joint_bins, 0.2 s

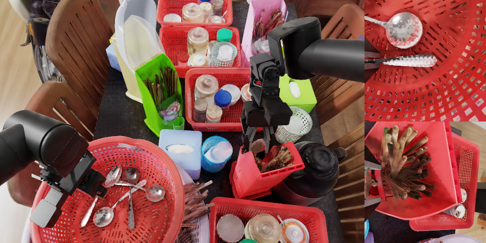R joints -94 -36 134 -61 -28 -64 74, 363 -239 206, -54 13 -83, 26 97 -1, 38. L joints -86 38 -107 -86 -79 -68 -7, 395 187 125, -9 -11 -99, 69 71 -14, 9. Camera 142 35 880, 46 -14 -88, -30 -95 0

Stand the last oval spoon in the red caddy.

136 131 126 137 133 125 124 65 128 128 128 128 128 128 129 0
